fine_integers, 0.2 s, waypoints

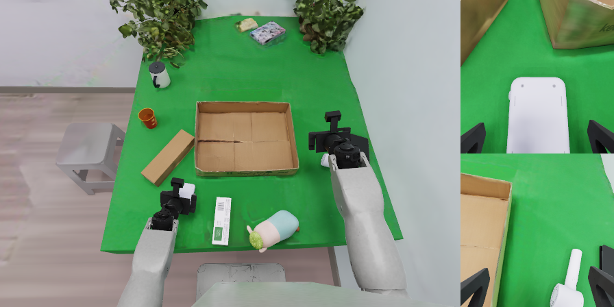R 602 -285 233, 79 -7 -61, 4 -99 15, 89. L 427 250 51, 66 -11 -74, -17 -99 -1, 89. Base. Head 0 63. Camera 161 60 946, 45 0 -89, 0 -100 0
60167,-28474,23339,27132,1507,13171,8908,42669,25006,5105,28711,-2447,11116,8928,0,0,0,0,11064

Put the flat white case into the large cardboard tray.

60171,-28474,23344,27131,1507,13172,8897,43006,24940,3327,28736,-2447,11034,8928,-21,-7,0,0,11065
